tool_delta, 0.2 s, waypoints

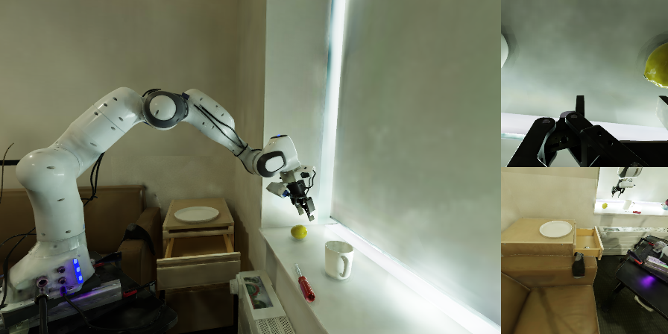R 231 332 957, 36 93 11, -33 2 94, 71. Camera 520, 0 14 99, 100 -2 0

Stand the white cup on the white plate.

R507463487503502506493
